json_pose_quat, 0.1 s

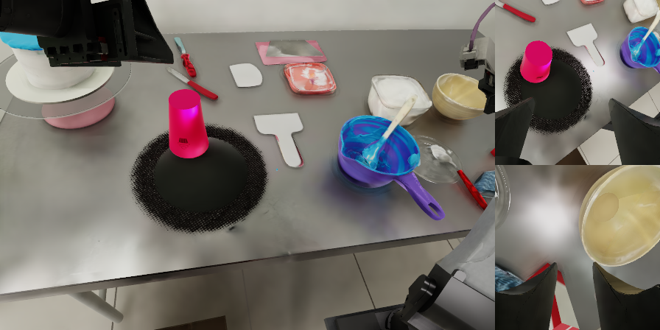R 392 -680 115, 39 4 -92, 81 -50 32, 39. L 319 44 301, 64 -61 -48, -50 -79 35, 85. Camera -15 -19 502, 59 -16 -79, -17 -98 8
{"right": {"position": [0.392, -0.680, 0.115], "rotation": [0.081, 0.846, 0.495, 0.181], "gripper": 0.039}, "left": {"position": [0.319, 0.044, 0.301], "rotation": [0.282, 0.845, -0.153, 0.427], "gripper": 0.085}}

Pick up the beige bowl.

{"right": {"position": [0.401, -0.686, 0.114], "rotation": [0.088, 0.837, 0.511, 0.174], "gripper": 0.038}, "left": {"position": [0.318, 0.044, 0.302]}}
